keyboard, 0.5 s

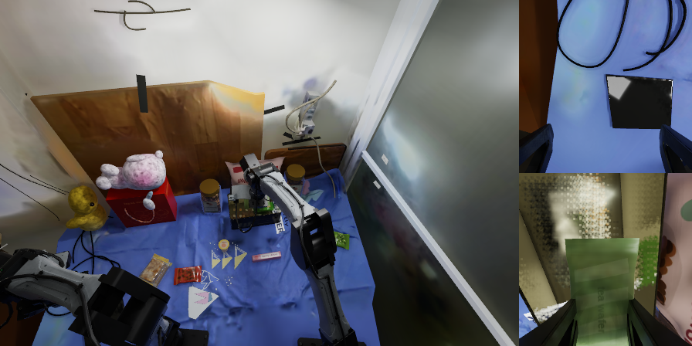R 15 754 542, -3 95 31, -7 -31 95, 40. L -491 701 174, -25 97 6, 88 20 43, 89. Camera 864, 3 74 67, 100 -3 0

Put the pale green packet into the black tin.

R> d1 f51 w11 k2 l1 x2
